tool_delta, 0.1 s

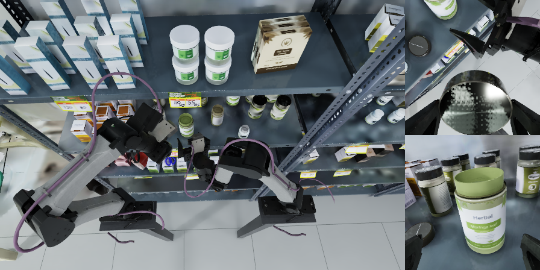R -59 838 440, -38 8 92, 92 13 37, 88. L -145 701 328, 26 93 26, 74 -2 -67, 63. Camera 905, 0 88 48, 100 0 0

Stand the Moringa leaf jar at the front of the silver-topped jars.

R490508504489501484501 L486497498501494498487
